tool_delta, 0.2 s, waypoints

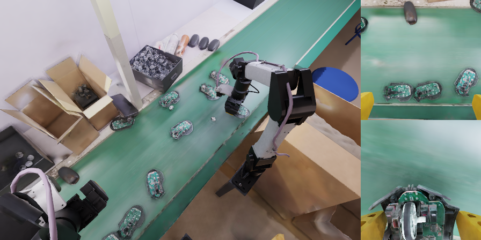R 250 759 483, 0 100 -4, 49 3 87, 65. L -249 488 26, -33 88 35, 70 -2 71, 94. Camera 811, 0 88 47, 100 0 0

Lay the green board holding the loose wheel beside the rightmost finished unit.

R502542490498503500495 L500500500
